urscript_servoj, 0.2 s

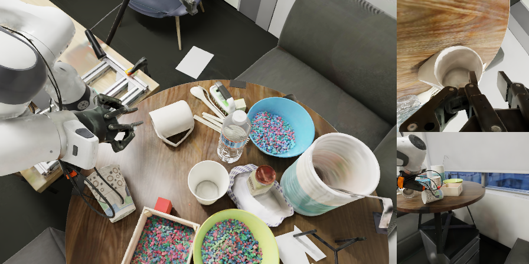R joints 19 -40 -41 -155 26 110 -79, 328 45 88, 2 78 -63, -83 36 42, 31. Camera 660 -93 651, -30 34 -89, 74 67 1
servoj([0.3308, -0.6904, -0.7162, -2.7071, 0.4571, 1.9202, -1.3837])
rq_move(164)

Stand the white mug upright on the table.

servoj([0.3542, -0.6852, -0.6996, -2.7465, 0.4860, 1.9750, -1.3882])
rq_move(162)
